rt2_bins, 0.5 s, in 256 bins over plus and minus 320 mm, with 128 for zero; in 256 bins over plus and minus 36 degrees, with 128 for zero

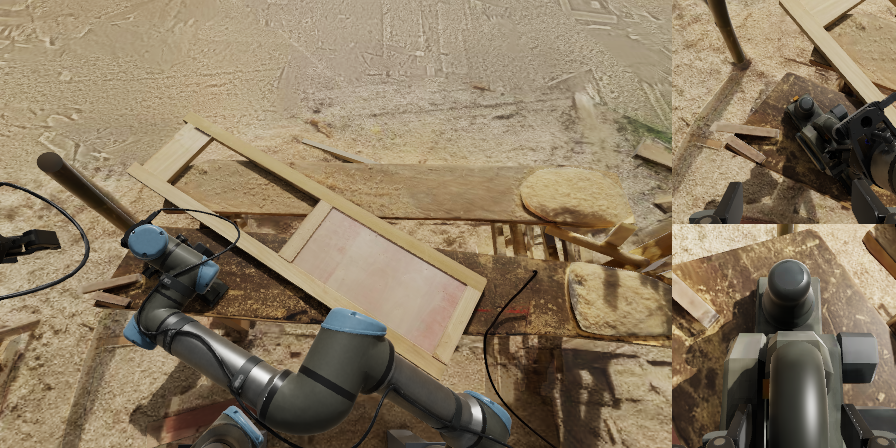R 563 450 123, 22 30 -93, 81 -58 0, 62. L 459 534 471, 35 13 -93, 35 -94 0, 74. Camera 224 -39 1081, 43 0 -90, -1 -100 0

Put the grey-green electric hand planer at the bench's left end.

0 127 127 131 128 128 128 35 128 128 128 128 128 128 39
